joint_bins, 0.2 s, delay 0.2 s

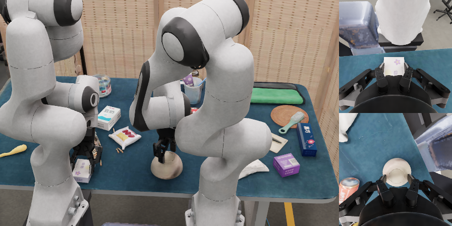R joints 0 -11 49 -175 32 165 89, 224 -75 67, 0 0 -100, -89 46 0, 64. L joints -7 6 0 -170 -6 140 135, 151 222 25, -58 1 -82, 3 100 -1, 57. Camera -871 -207 1088, 79 9 -61, 11 -99 0

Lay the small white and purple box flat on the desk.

128 128 128 128 128 128 128 163 128 128 128 128 128 128 128 52
